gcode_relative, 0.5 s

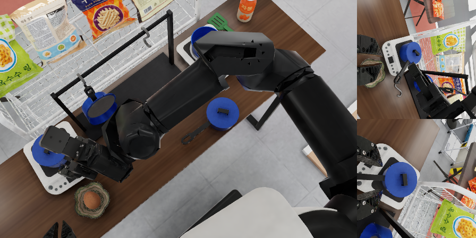R 512 137 151, 56 30 -77, 46 -89 -1, 45. L 366 241 208, 73 -37 -58, -45 -89 0, 13. Camera 174 47 1040, 24 -21 -95, -66 -75 0

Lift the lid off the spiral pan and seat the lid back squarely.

T1 G91 G1 X20.8 Y6.1 Z-1.4 A1.7 B-3.0 C3.2 S49.6
T2 G91 G1 X0.0 Y0.0 Z0.0 A0.0 B0.0 C0.0 S13.5
